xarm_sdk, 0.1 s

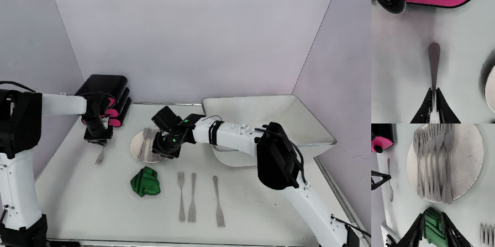R 340 112 80, 30 47 -83, 0 -87 -50, 30. L 413 356 40, 19 5 -98, 10 -99 -3, 6. Camera -166 4 677, 75 1 -66, 3 -100 2
right.set_servo_cartesian([339.7, 111.7, 80.3, -149.0, -14.8, -8.9])
right.set_gripper_position(280)
left.set_servo_cartesian([413.2, 355.8, 40.2, -178.3, -11.4, 5.2])
left.set_gripper_position(55)

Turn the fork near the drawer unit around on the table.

right.set_servo_cartesian([258.4, 55.4, 88.1, -166.9, -15.6, -2.7])
right.set_gripper_position(286)
left.set_servo_cartesian([405.3, 366.6, 93.1, -177.4, -14.8, 28.1])
left.set_gripper_position(0)
